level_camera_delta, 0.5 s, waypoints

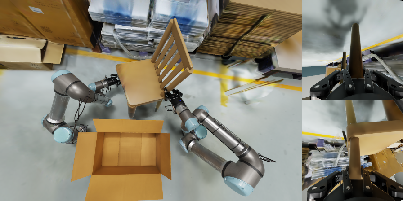R 214 798 307, -34 36 87, -94 -16 -30, 42. L -166 1151 539, 77 35 53, -54 -8 84, 47. Camera 1330, 11 96 26, 99 -11 0

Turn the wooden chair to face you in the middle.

R513497520501488500460 L488496479501488499460
